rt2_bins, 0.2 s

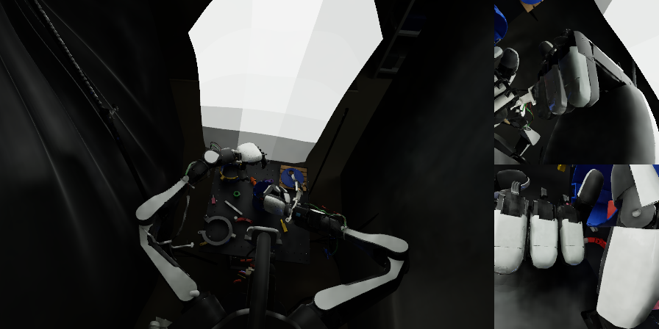R 478 -47 139, 65 7 -76, 9 -100 -1, 16, tips 39 93 66, 41 52 71, 22 74 4, 36 74 -10, 49 73 -28. L 518 44 192, -28 -46 -84, 74 -66 12, 73, tips 23 -119 86, 20 -20 89, 23 -73 23, 40 -70 12, 57 -68 2. Camera -108 38 1168, 56 4 -83, 11 -99 3

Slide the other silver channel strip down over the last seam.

0 125 128 135 128 129 128 96 128 131 129 128 125 129 128 128 128 128 128 128 128 128 128 125 137 123 124 135 128 171 129 132 128 129 124 128 128 128 128 128 128 128 128 128 128
